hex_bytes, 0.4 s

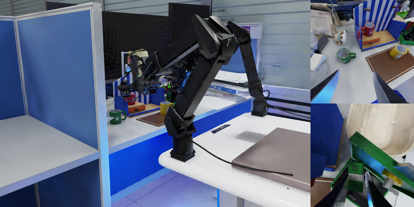R 102 324 1362, -35 89 28, 61 -1 79, 31. L -80 222 1017, -30 56 78, 93 -3 37, 65. Camera 365, 0 25 97, 100 0 0

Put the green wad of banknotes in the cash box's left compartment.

82B82A6F88067F07F1A8B7839C49776539598A93E5
